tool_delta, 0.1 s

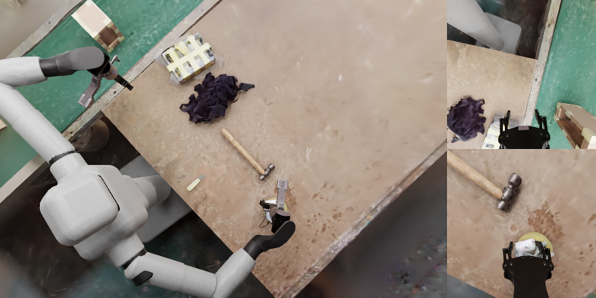R 226 1408 -173, 3 99 17, 98 1 -20, 71. L -415 1253 346, 0 100 0, -83 0 56, 69. Camera 1449, 0 100 6, 100 0 0

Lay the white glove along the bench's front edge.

R500502502499500500459 L500500500500500500501
